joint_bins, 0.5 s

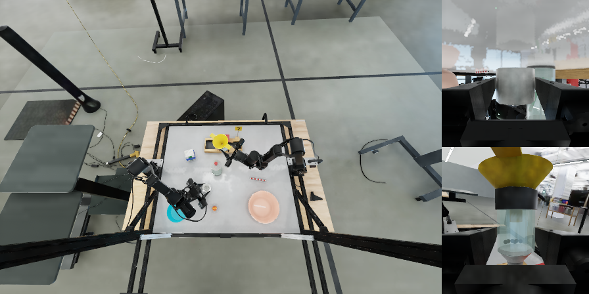R joints -1 114 39 85 29 166, 100 4 185, 52 85 14, 83 -53 17, 48. L joints -42 112 45 -1 -59 -65, -114 117 34, 50 -73 -46, 82 57 0, 52. Camera -295 0 1026, 42 2 -91, 0 -100 -3

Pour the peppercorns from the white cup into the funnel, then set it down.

128 128 128 128 128 128 20 128 133 128 133 128 128 33
